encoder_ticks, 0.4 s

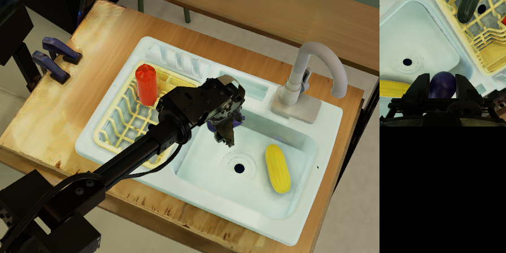R joints -17 14 -5 10 64 14, 393 -97 123, 26 5 -96, 56 81 19, 34. Camera 44 -220 830, 41 20 -89, 43 -90 0
1851,2207,1994,2167,2779,2203,34

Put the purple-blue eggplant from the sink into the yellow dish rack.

2013,2110,2125,2115,2736,2296,0
